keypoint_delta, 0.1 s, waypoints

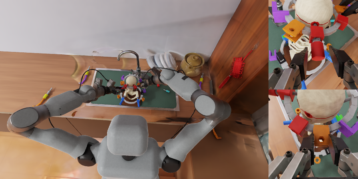R 42 977 681, -53 79 31, 49 -1 87, 24. L -86 978 644, 66 60 46, 70 -26 -66, 34. Camera 1227, 0 84 55, 100 0 0

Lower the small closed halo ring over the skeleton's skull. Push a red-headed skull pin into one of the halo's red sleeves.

R500500500504499509494500490 L491469500502500497496502503
